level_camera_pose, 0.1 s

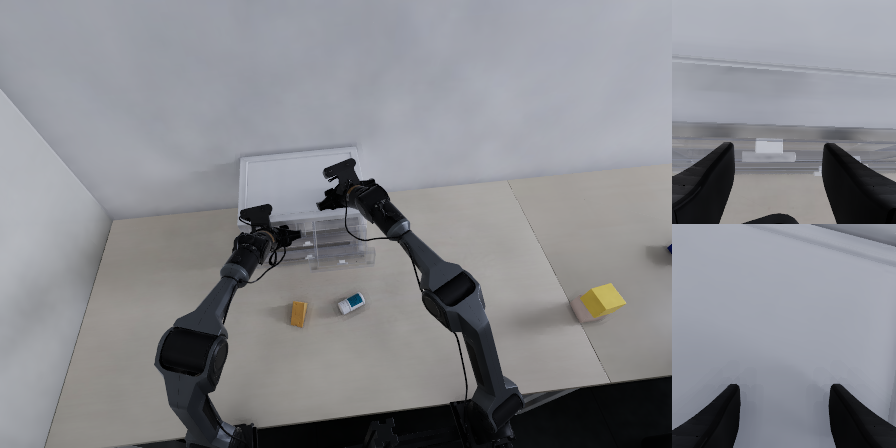R -17 800 666, -37 64 68, 88 0 48, 50. L -184 858 562, 5 76 64, 99 -14 9, 49. Camera 1043, -2 82 57, 100 2 0
R496700416463564568588500548050 L454715391505576564599486509049

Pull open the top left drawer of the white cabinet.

R497703416465567566588499547050 L453716391505577564598485510016
